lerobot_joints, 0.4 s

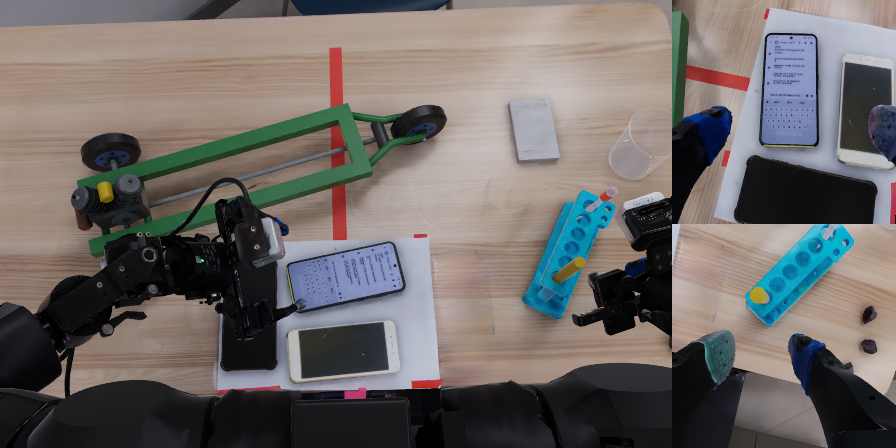R joints 22 114 -74 127 84 -8 -8, 177 -276 204, 45 11 -89, 27 -96 1, 34. L joints -29 -59 70 95 -31 -32 1, 223 77 130, 16 -76 -63, -98 -20 0, 87. Camera 12 15 890, 33 1 -94, -4 -100 -2
{"right_j1.pos": 22.2, "right_j2.pos": 114.4, "right_j3.pos": -73.7, "right_j4.pos": 127.4, "right_j5.pos": 83.7, "right_j6.pos": -7.6, "right_j7.pos": -8.0, "right_grip.pos": 37, "left_j1.pos": -29.0, "left_j2.pos": -59.0, "left_j3.pos": 69.5, "left_j4.pos": 95.1, "left_j5.pos": -31.3, "left_j6.pos": -31.8, "left_j7.pos": 1.2, "left_grip.pos": 94}

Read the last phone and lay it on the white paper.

{"right_j1.pos": 22.0, "right_j2.pos": 114.5, "right_j3.pos": -73.6, "right_j4.pos": 127.3, "right_j5.pos": 84.0, "right_j6.pos": -6.7, "right_j7.pos": -8.0, "right_grip.pos": 38, "left_j1.pos": -29.0, "left_j2.pos": -59.0, "left_j3.pos": 69.5, "left_j4.pos": 95.1, "left_j5.pos": -31.3, "left_j6.pos": -31.8, "left_j7.pos": 1.2, "left_grip.pos": 94}
